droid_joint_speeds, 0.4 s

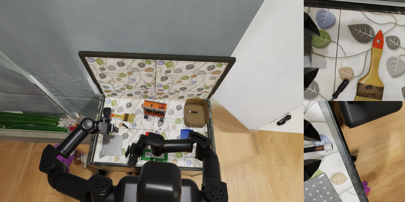R joints -62 -12 92 -107 14 21 67, 229 182 31, -21 37 -90, 37 89 28, 33. L joints -49 71 -56 -105 141 55 69, 397 328 52, 15 1 -99, 4 -100 0, 59. Camera 51 26 1262, 44 2 -90, 5 -100 0

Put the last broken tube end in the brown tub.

[0.02, 0.00, 0.02, 0.04, 0.02, -0.03, -0.04, 1.00, 0.00, 0.00, 0.00, 0.00, 0.00, 0.00, 0.00, 0.36]
